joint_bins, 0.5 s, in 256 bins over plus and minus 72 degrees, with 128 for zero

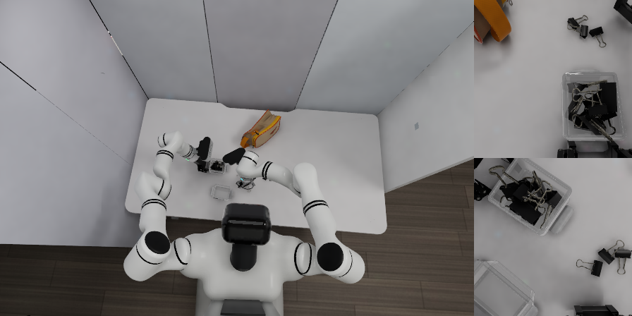R joints 77 118 -147 -47 -109 -67 213, 306 -10 29, 0 0 -100, 52 -85 0, 31. L joints -52 -105 90 23 123 71 -78, 392 174 17, 0 -33 -94, -100 8 -2, 39. Camera 15 12 1276, 32 2 -95, 4 -100 0

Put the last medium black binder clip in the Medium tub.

136 121 128 121 136 123 132 0 128 128 128 128 128 128 128 0
